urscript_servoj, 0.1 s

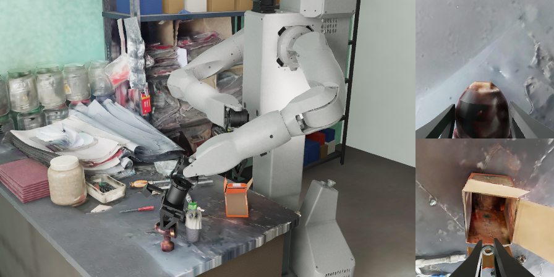R joints -66 2 97 95 22 -28 86, 311 270 157, -1 0 -100, 32 95 0, 11. L joints 64 67 -91 -84 79 42 4, 626 424 98, 35 -16 -92, -38 -93 2, 52. Camera 963 1763 885, -32 -88 -34, -94 34 0
servoj([-1.1585, 0.0322, 1.6989, 1.6630, 0.3898, -0.4920, 1.4977]) # right
rq_move(222) # right
servoj([1.1206, 1.1697, -1.5864, -1.4748, 1.3729, 0.7333, 0.0735]) # left
rq_move(107) # left

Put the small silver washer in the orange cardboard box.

servoj([-1.1545, 0.0323, 1.7050, 1.6539, 0.3952, -0.4917, 1.4916]) # right
rq_move(255) # right
servoj([1.1123, 1.1665, -1.5943, -1.4743, 1.3723, 0.7352, 0.0654]) # left
rq_move(51) # left
